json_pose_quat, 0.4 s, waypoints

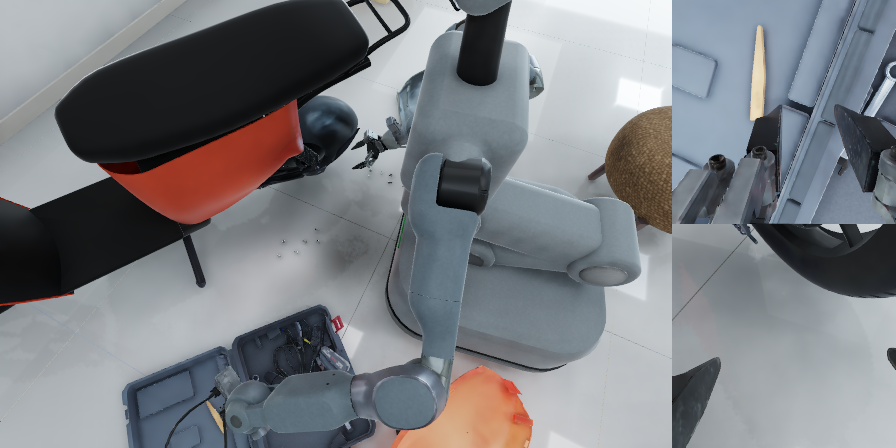R 285 -329 105, 77 23 -60, 27 -96 -2, 101. L 384 612 126, 37 0 -93, -50 -84 -20, 33. Camera 94 626 1244, 13 -49 -86, -96 -27 1
{"right": {"position": [0.285, -0.329, 0.105], "rotation": [0.071, -0.886, -0.115, -0.443], "gripper": 0.101}, "left": {"position": [0.384, 0.612, 0.126], "rotation": [0.054, -0.943, 0.275, -0.178], "gripper": 0.033}}

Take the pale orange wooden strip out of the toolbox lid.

{"left": {"position": [0.401, 0.673, 0.054], "rotation": [0.081, -0.943, 0.298, -0.120], "gripper": 0.032}}
